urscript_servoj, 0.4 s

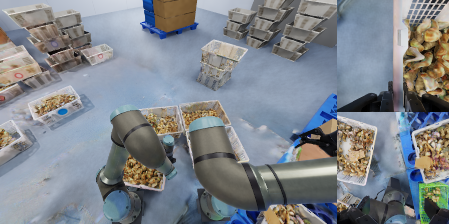R joints -1 -108 84 -56 -94 160, 111 -527 745, -6 19 -98, -94 -34 -1, 88. L joints 34 -59 138 -160 -98 -43, 279 16 169, -20 5 -98, 20 98 1, 15. Camera -41 8 1238, 63 -1 -78, -3 -100 -1
servoj([-0.0113, -1.8852, 1.4725, -0.9696, -1.6353, 2.8001]) # right
rq_move(0) # right
servoj([0.6005, -1.0295, 2.4037, -2.8003, -1.7137, -0.7430]) # left
rq_move(210) # left

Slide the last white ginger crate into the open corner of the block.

servoj([0.5870, -1.0279, 2.3870, -2.7977, -1.7201, -0.7558]) # left
rq_move(254) # left
